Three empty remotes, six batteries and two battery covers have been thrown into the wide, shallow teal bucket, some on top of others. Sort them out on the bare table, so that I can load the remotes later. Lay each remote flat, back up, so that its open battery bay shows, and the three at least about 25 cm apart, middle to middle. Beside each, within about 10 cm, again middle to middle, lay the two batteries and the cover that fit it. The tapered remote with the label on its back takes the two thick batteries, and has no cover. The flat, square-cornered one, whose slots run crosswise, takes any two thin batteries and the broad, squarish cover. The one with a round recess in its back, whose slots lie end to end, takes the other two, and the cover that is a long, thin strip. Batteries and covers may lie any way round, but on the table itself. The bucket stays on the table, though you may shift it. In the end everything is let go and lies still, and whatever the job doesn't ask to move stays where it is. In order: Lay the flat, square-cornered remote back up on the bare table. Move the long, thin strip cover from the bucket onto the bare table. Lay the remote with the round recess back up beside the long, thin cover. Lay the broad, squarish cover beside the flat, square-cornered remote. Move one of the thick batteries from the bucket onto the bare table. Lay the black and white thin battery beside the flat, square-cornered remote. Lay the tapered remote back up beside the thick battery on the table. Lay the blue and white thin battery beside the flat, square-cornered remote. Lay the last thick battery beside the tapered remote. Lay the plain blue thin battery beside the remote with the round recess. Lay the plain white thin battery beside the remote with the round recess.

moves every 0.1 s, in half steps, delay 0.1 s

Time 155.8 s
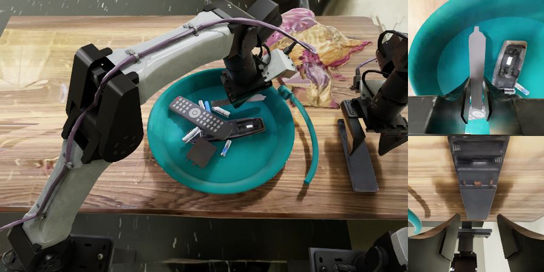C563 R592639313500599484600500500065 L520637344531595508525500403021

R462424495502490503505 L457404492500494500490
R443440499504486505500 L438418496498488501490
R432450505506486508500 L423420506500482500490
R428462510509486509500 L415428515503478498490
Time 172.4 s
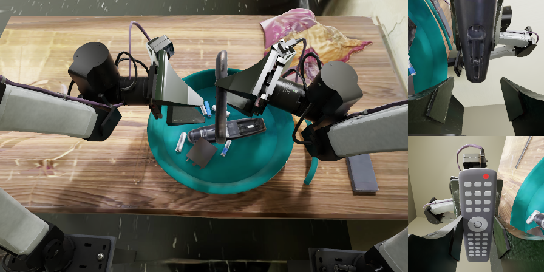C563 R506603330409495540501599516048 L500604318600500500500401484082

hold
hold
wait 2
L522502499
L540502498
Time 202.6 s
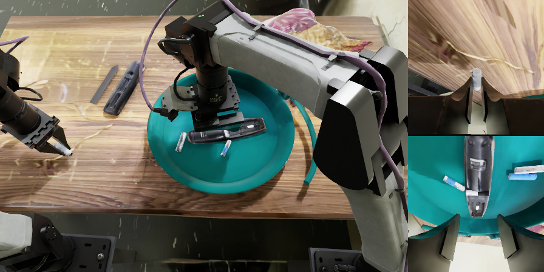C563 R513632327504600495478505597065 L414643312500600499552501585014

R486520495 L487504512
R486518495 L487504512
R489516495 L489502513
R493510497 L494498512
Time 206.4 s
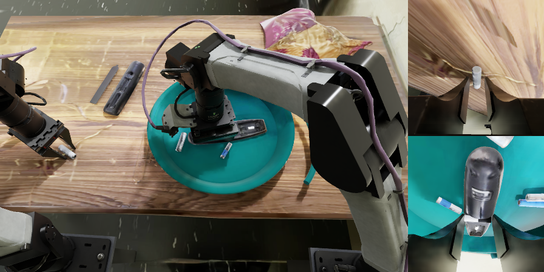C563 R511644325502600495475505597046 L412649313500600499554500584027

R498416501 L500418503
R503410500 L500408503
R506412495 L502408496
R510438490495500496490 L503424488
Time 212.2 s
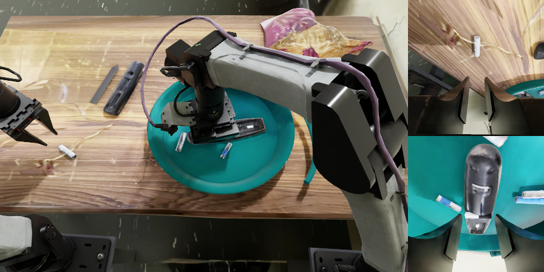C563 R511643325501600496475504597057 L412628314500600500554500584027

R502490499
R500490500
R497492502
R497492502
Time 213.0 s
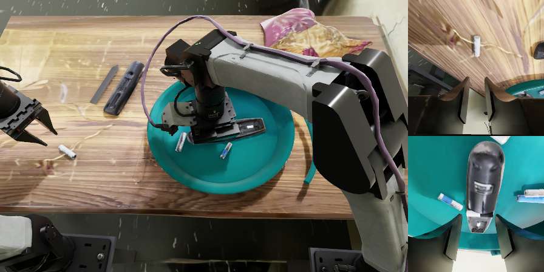C563 R511643325502600495475505597057 L412628313500600500554500584027

R498496501
R495494504
R491492504
R491494504
hold
R502508496
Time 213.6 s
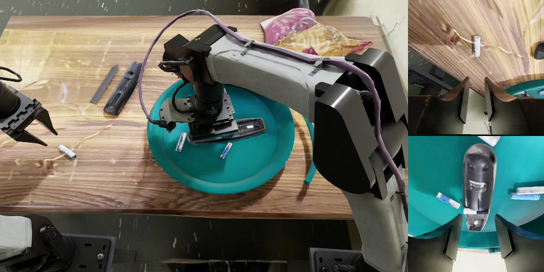C563 R510641327500600497475503597057 L412628313500600500554500584027

R504510495
R502510496
R502510496
R503510498498502497460
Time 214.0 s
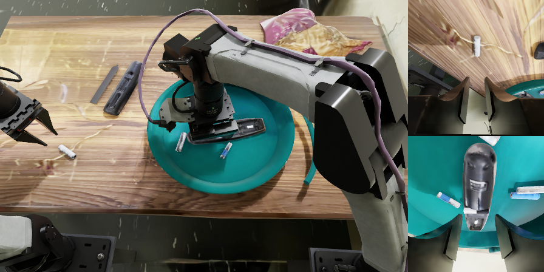C563 R510641326501600497475503597057 L412628313500600500554500584027

R503510498498502497460
R502508499498502497460
R502508499499500498482
R502508499499500498493
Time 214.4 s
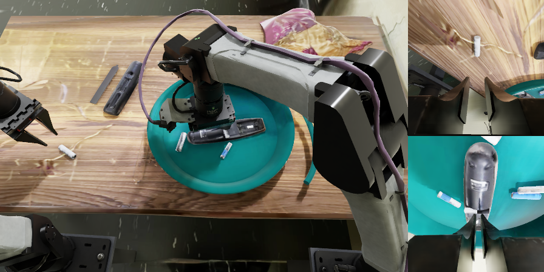C563 R510641326501600496475504597000 L412628313500600500554500584027

R502506499
R502506499
R502504499
hold
hold
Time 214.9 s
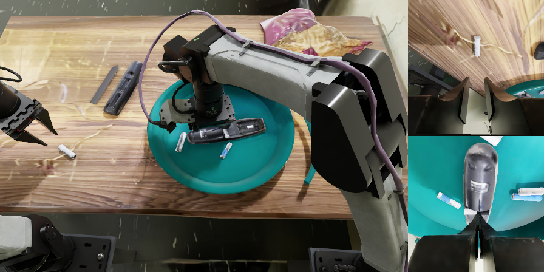C563 R510641326501600496475504597000 L412628313500600500554500584027

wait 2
R500502500500500500540
R500502500500500500540
R500502500500500500540
R500502500500500500519
R500502500500500500514
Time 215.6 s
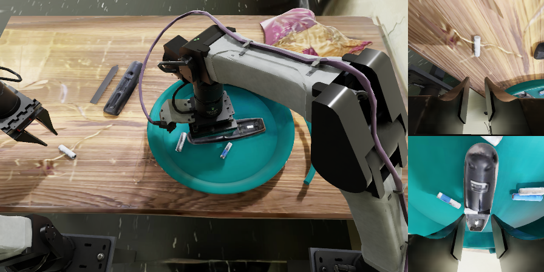C563 R510641326502600496475505597053 L412628313500600500554500584027

hold
hold
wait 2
R500506497
R501510494
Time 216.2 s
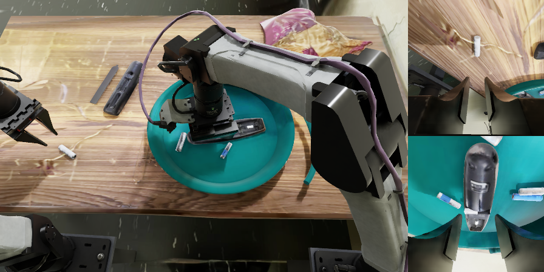C563 R510642326502600496475505597057 L412628313500600500554500584027

R499508496
R496502501
R491496504
R491496504
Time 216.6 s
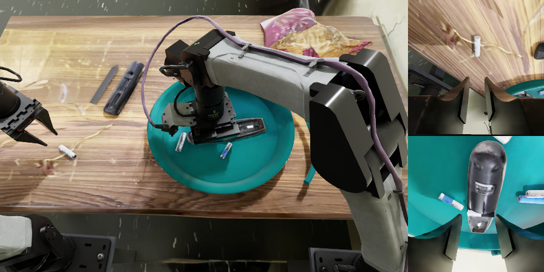C563 R511643325503600494475506597057 L412628313500600500554500584027

R492496503
R492496503
R492496503
R494496502
R496494501
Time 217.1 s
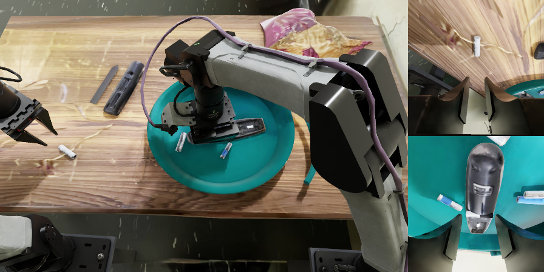C563 R511643325502600495475505597057 L412628313500600500554500584027

R497494500
R498494501
R500494500
R500496500
R500496500
R500494500
R500494500
R498494501
R498494501500500500460
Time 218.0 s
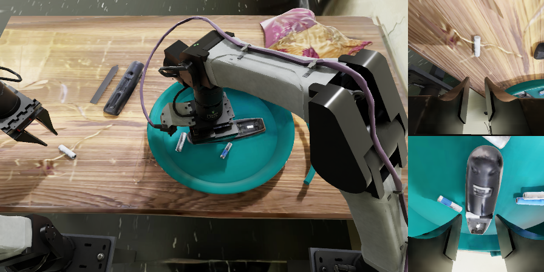C563 R511644325502600495475505597057 L412628313500600500554500584027

R498494501500500500460
R498494501500500500460
R500494500500500500460
R500496500500500500460
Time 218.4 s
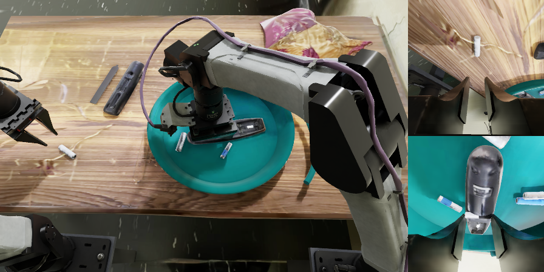C563 R511644325502600495475505597043 L412628313500600500554500584027

R500496500
R500496500
R498496501
R500496500
R500496500
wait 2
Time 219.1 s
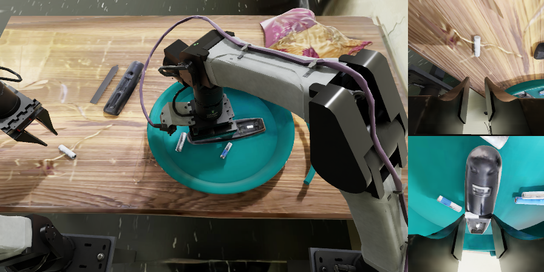C563 R510643325502600495475505597043 L412628313500600500554500584027

R502476499
R502456499
R502438499
R505430496
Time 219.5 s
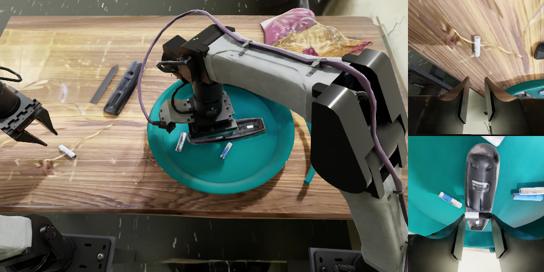C563 R510639326501600496475504597043 L412628313500600500554500584027

R519434491499514498490 L521500505500514500540
R532440489499528498490 L542500507500528500540
R545458490498542497490 L560500508500540500530
R550472494500550497490 L567500508500548500507
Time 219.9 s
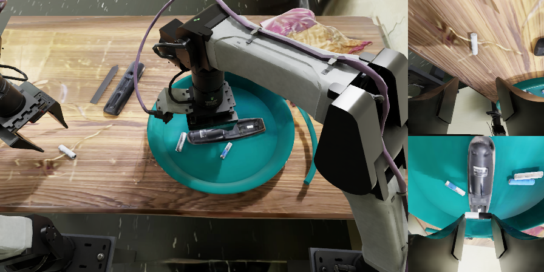C563 R511631325502600496481505598043 L416628314500600500559500581067

R553486498500556497490 L566500506500550500500
R556496496500558497490 L565500507500552500500
R555502494500558497490 L563500509500552500500
R552506497502560499490 L563500511500554500500
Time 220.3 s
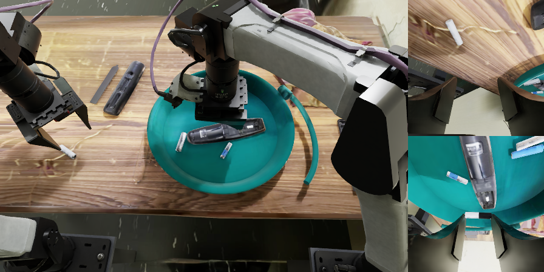C563 R519628324503600494510505599043 L429629314500600499579500561072

R547506503504560499490 L563496516502554499500
R543506508506560501490 L565492522504554499500
R541508509508558501490 L565490525504554499500
R543510508508558501490 L565492522503554498500
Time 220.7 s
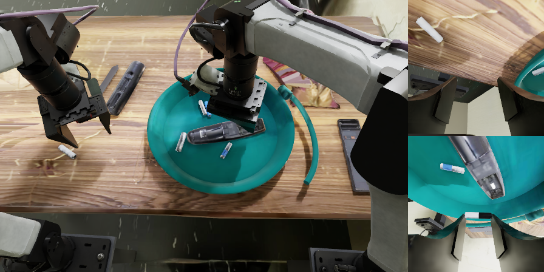C563 R526628323503600493538505592043 L439629315500600499592501538072

R543510508507558500490 L567492521502554499500
R541508509508560501490 L567492518502554499500
R543508511508560501490 L569492517502554499500
R543510508507560500490 L567492513502554499500
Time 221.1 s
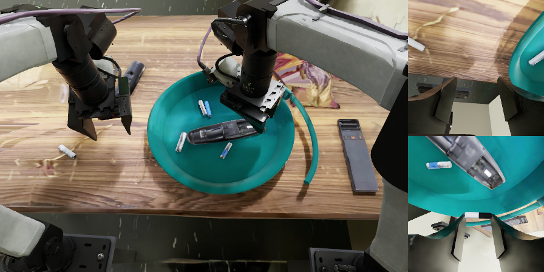C563 R532628323502600493559504581043 L449629317500600500599500516072

R541508509507558500490 L567492513500554500500
R543510508507558500490 L565492512500554500500
R545510507507558500490 L565492512500554500500
R545510507509558499490 L564492506498556501500
